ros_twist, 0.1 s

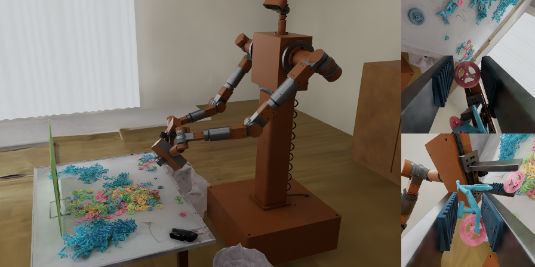R 573 -20 227, 29 94 -17, 40 -28 -87, 24. L 629 14 176, 14 -84 -53, 63 -33 70, 29. Camera 1023 1679 930, -32 -88 -34, -94 34 0

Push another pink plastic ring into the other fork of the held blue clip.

right_twist: {linear: {x: 0.000, y: 0.000, z: 0.000}, angular: {x: 0.00, y: 0.00, z: 0.00}}
right_gripper: {position: 0.000}
left_twist: {linear: {x: 0.006, y: 0.003, z: 0.011}, angular: {x: 0.02, y: 0.03, z: 0.00}}
left_gripper: {position: 0.000}
